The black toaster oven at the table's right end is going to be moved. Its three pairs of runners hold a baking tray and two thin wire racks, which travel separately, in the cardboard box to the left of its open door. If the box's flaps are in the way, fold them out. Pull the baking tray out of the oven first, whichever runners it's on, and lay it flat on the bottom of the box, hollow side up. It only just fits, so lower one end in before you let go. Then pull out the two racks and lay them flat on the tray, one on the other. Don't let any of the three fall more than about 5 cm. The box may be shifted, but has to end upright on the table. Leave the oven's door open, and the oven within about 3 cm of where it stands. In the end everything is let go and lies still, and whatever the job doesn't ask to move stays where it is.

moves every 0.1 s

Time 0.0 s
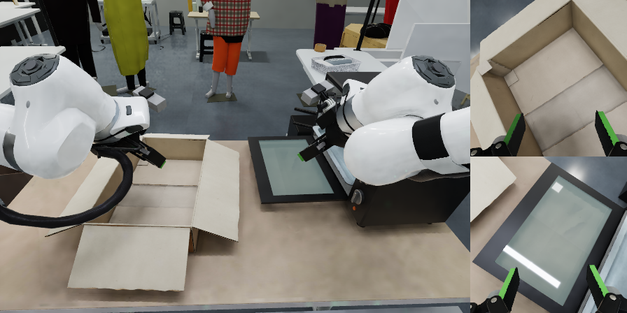C537 R553597392475580555577482562087e611501262 L447602385519583552585512449088e401501255

R499494495 L507499501499499498460
R498488491500499501500 L514499502498499496460
R495474479499498502500 L533497506495497492460
R493465471499498503500 L544497509493496488460
R493456462499497504500 L558495511492495485464
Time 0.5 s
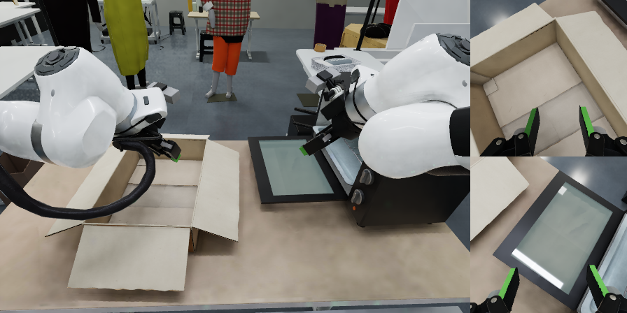C537 R551585384471579554576484564087e618505250 L462601387528583547589496454049e403501262

R495455458499496504500 L562495512491495484474
R502461453498495505500 L565494512490494483484
R509466451498495506500 L565493513490494483494
R518473448498494507500 L563494513491495483500
R522475446499494507500 L564495513491495483500
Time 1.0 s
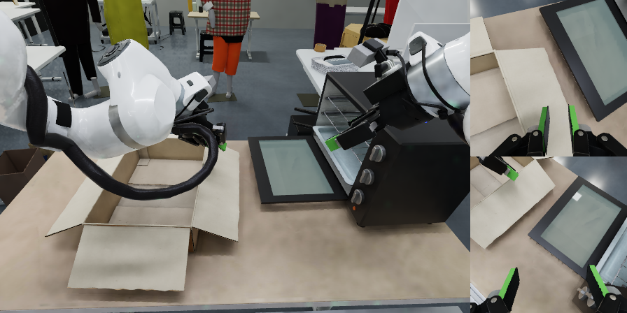C537 R554567362460577550571492569087e635520226 L492598393547579539588465467028e412503277

R522479450498494506500 L564500513491495483500
R519481454499495506500 L565504513492495484500
R512487470499496504500 L566511513492495485500
R508492480499497503500 L566514514493495485500
R503499493 L566517515493494485500
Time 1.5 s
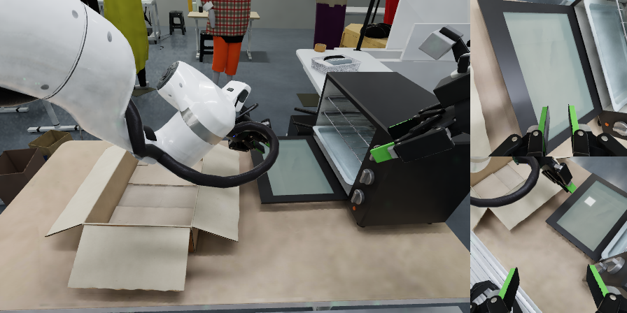C537 R563559342450574544566500575087e647544211 L529603401566567533574434485028e430513295

L566517515493494485500
L566517515493495485500
L566518516494495485500
L559516515495495487500
L553513512495495489500
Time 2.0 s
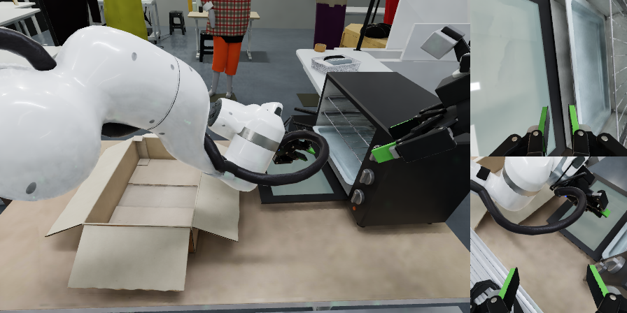C537 R563558342449574544566500575087e647544211 L559612407578554532557418499028e445531310

L535507509496497492500
L523504507498498495500
L509500504
L504498500
hold
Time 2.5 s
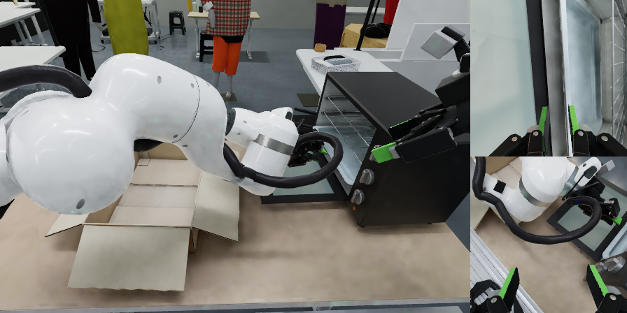C537 R563558342449574544566500575087e647544211 L570615410581549533550414504028e451541314

hold
hold
L510503500
L520506500
L532511501
L535513503
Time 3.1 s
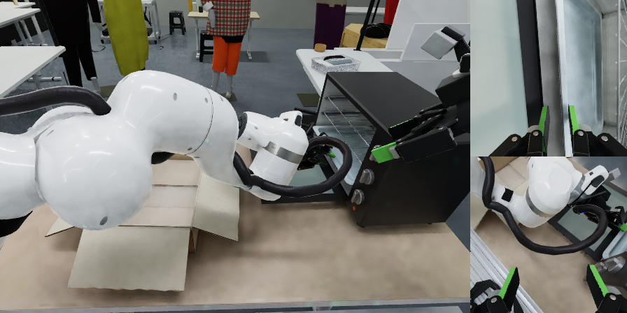C537 R563558342449574544566500575087e647544211 L579618410581549532550414504028e455547314

L527508504500500500472
L516504504500500500472
L504499503500500499476
L501501501500500500486
L501501500500500500487
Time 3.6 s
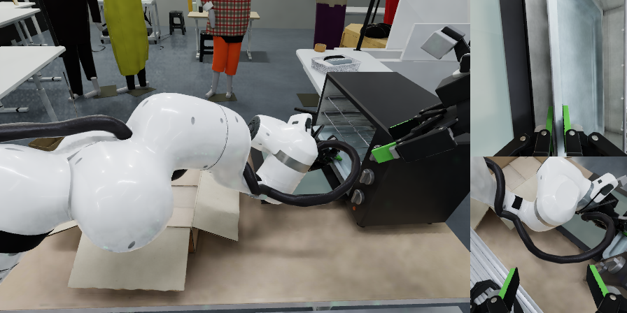C537 R563558342449574544566500575087e647544211 L584619411581549533550413504013e460554314

L501501500500500500487
L501501500500500500487
hold
L495501500
L489501499
L475500498
L464500497
